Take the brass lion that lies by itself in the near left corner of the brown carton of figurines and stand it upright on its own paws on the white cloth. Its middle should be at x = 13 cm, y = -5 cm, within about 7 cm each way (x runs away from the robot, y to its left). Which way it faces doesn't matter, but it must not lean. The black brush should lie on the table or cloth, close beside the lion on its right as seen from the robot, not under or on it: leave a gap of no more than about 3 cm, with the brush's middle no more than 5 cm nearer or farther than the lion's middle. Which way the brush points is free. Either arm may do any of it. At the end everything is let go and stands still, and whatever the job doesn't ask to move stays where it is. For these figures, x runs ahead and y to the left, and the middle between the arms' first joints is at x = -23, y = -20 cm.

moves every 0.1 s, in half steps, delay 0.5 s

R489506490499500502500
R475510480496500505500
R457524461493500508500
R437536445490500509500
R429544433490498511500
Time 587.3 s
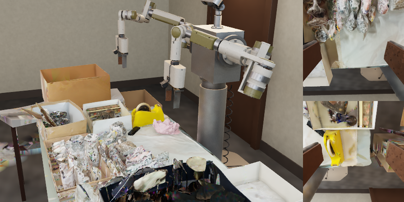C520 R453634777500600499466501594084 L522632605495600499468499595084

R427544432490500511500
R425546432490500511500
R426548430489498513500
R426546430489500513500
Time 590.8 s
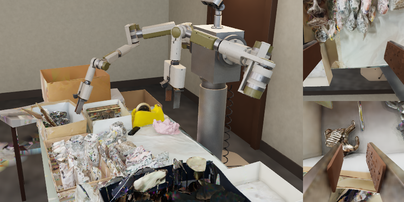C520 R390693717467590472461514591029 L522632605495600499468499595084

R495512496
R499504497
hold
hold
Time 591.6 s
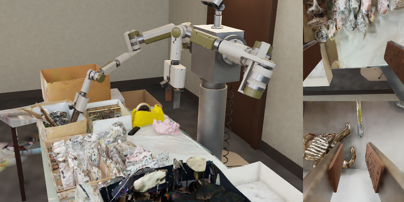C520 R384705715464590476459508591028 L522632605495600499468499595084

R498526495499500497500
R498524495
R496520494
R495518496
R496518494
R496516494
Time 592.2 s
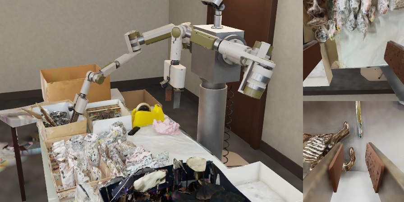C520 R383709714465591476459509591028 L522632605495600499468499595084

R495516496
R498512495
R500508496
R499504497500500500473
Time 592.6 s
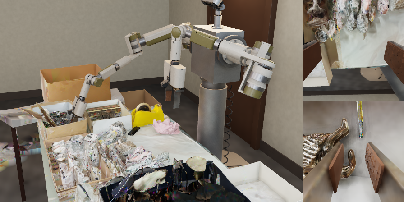C520 R382713714465591476459509591028 L522632605495600499468499595084

R501500498500500500473
R500500500500500500491
R499500502500500500490
R500500500500500500490
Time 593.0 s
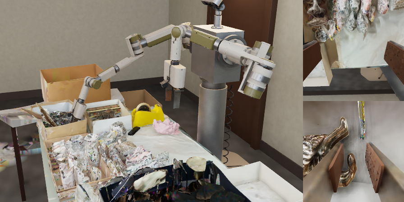C520 R381716713466591476459509591019 L522632605495600499468499595084

hold
hold
hold
hold
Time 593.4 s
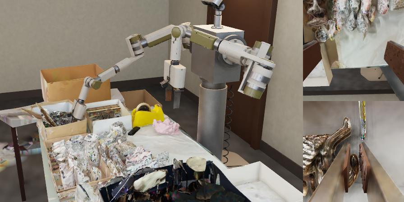C520 R381716713466591476459509591010 L522632605495600499468499595084

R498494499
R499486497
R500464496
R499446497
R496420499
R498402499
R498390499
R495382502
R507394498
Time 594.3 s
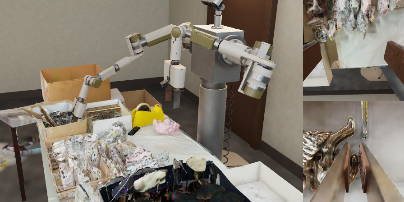C520 R382710712466591476459509591009 L522632605495600499468499595084

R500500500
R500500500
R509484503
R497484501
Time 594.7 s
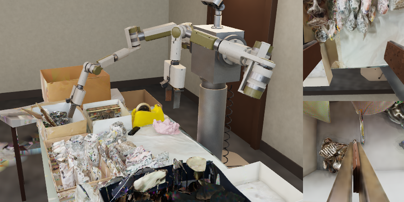C520 R382688712466591476459509591000 L522632605495600499468499595084

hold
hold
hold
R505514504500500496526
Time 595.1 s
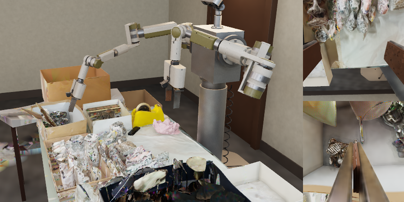C520 R383681711465590475459509591000 L522632605495600499468499595084

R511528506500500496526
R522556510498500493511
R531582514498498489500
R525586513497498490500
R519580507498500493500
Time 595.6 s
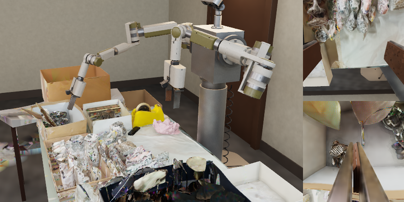C520 R383682712467591475459510591015 L522632605495600499468499595084

R508554501
R501532496
R499514497
R501504498
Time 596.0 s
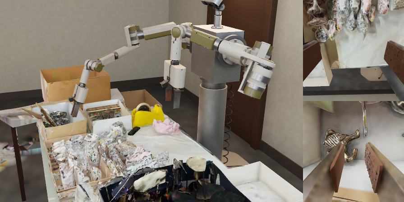C520 R388697713473592473459514590026 L522632605495600499468499595084

hold
hold
hold
R497504497502502501500
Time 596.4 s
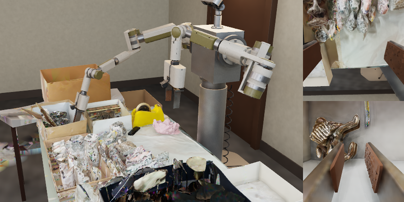C520 R388705714474593474460515590026 L522632605495600499468499595084

R496510494505504504500
R495518490511504506500
R493524489512504507500
R496522488505504504500
R497520490
R496520494
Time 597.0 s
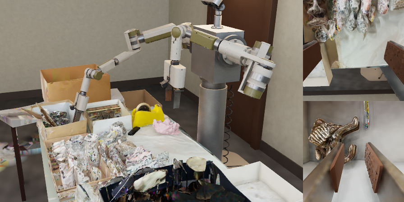C520 R388706714472593476461512591026 L522632605495600499468499595084

R496520494
R498516495
R500510496
R501504498502500501474
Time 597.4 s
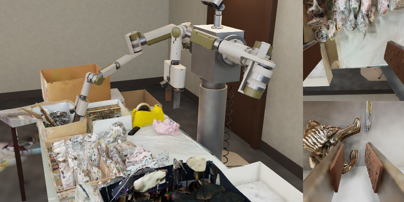C520 R386710712469593481463506593026 L522632605495600499468499595084

R501502498502500501474
R500500500500498500491
R501500498500498500491
R499500502500500500491
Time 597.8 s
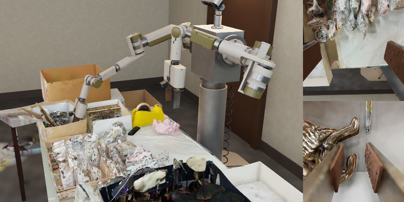C520 R385714711469593481463506593018 L522632605495600499468499595084

hold
hold
hold
hold
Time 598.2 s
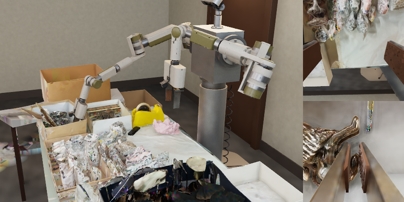C520 R385714711469593482463506593010 L522632605495600499468499595084

R500498500
R499494497
R496488499
R497484497
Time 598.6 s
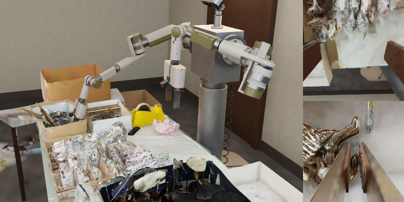C520 R385714711469593481463506593010 L522632605495600499468499595084

R497484497
R497484497
R497486497
R499490497
R499494497
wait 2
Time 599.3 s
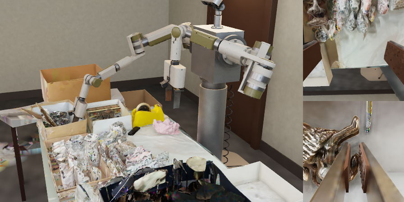C520 R385711711469593482463506593010 L522632605495600499468499595084

hold
hold
R500492500
R500486500
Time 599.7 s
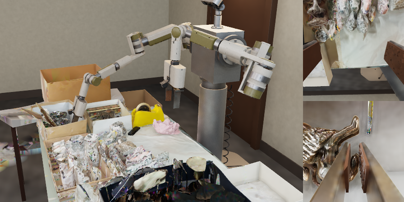C520 R385710710469593482463506593010 L522632605495600499468499595084

R499466497
R500446496
R496418499
R497400501
R500390500
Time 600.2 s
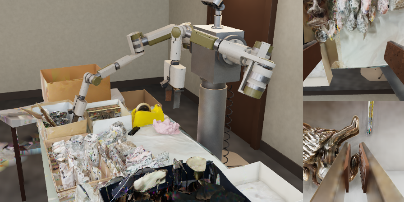C520 R385708710469593482463506593010 L522632605495600499468499595084

R504390500
R533418493494498498491
R559444484489496494491
R584472480488494493491
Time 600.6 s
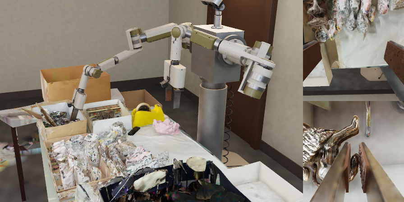C520 R386690710470594482463506593010 L522632605495600499468499595084

R605492475486492493491
R611500477486492491491 L495508509506500500500
R612502475485492490491 L489518519511500498500
R610508468485490490491 L478536537525498496500
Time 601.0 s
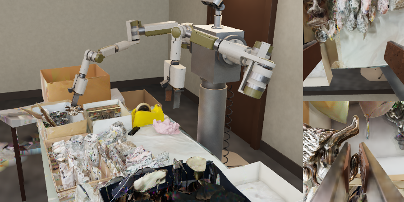C520 R393675707472594478461511592010 L522632605495600499468499595084

R609514466485490490491 L468548552536498496500
R607518459483490489491 L464556557538498495500
R603522457483490489491 L463558559539498493500
R604524455483492489491 L465558560541498494488
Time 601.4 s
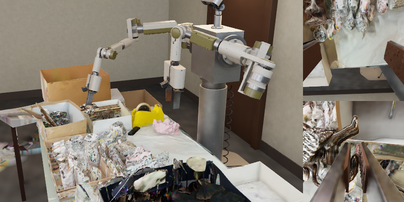C520 R417674701480592465457524587010 L521634606496600503468496595084

R607524452481490487491 L463560561543496494488
R607524454483490487491 L463560559541496494495
R607524454483490489491 L463560561541498494500
R607526454483490489491 L464560561541498492500
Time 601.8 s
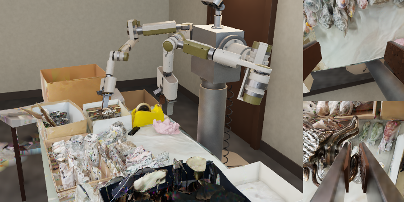C520 R443677691491587451453540579010 L512647620499594535466467588080

R606526456483490487491 L464558561541498494500
R604524455483490487491 L465558560539498493500
R600524456483492489491 L465556560539498493500
R571518471490494492491 L474540542527498495500
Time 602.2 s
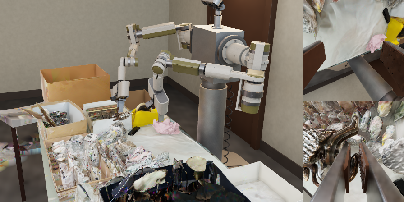C520 R465682680502579439452554569010 L503659634502578562463443573073

R547512483494496493491 L484526526516498497500
R521504491 L493512512507500498500
R507504498 L500504504
hold
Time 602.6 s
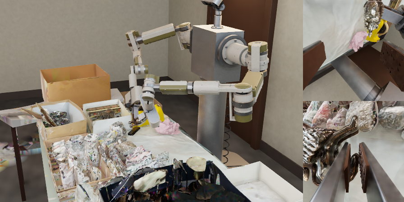C520 R483685671511571430452565559010 L496669645503559581460427555073

hold
hold
L499504508501498503500
L498510516
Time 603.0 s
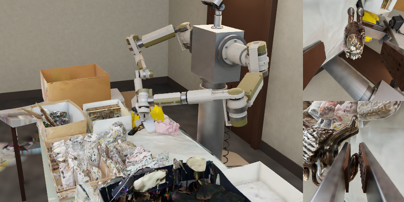C520 R489687669514569429453568556010 L494673648503553585458424549073

L502518530503498503500
L500524540507496505500
L502524541507498505500
L501522537
L502520535
L502518530
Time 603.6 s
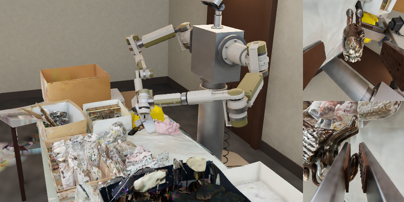C520 R490687669514569429453568556010 L493675651501552585459422548073

L501512522
L501508515
L501504509502498501460
L501502503502498501460
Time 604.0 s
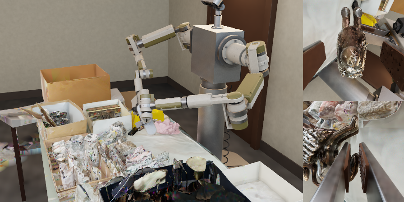C520 R490687669514569429453568556010 L493679659499549587460420544073

L502500501500500500460
L500498500500500500460
L500498500500500500460
L500500500500500500460
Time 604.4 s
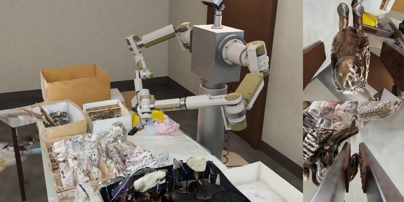C520 R490687669514569429453568556010 L493681663498549587460420544051

hold
hold
hold
hold
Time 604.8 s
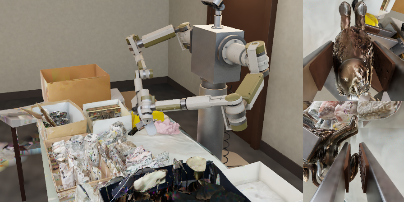C520 R489687669514569429453568556010 L493682663498549587460420544046

R499498502500500500518
R499498502500500500518
R498488512500500500508
R496478522
R490474533503508499500 L506506500493502495490
R487474540505514498500 L511510500488504493490
R485484539508530495521 L521518501478510485490
R484496537514546490521 L530526498468512477490
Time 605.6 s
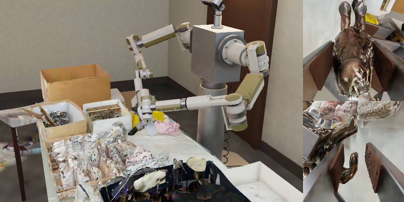C520 R490686670514568428453568556027 L493682663498549587460420544046

R487502536515550488505 L532528501463514478490
R486504533515552488500 L535530502462514475490
R488504532515552488500 L535530502462514475490
R490504533515552488500 L536530501460516475490
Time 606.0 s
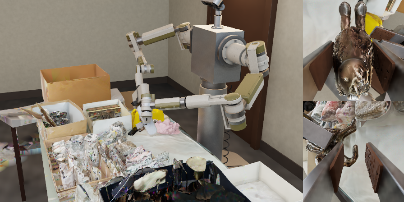C520 R487680677507571430464567564042 L496685662504558582456428553046

R490504533515552488500 L533530502460514475490
R491502531516552487500 L533532504460514475490
R490502528516552487500 L533534504466514477490
R489502530515554488500 L530534507471512481490
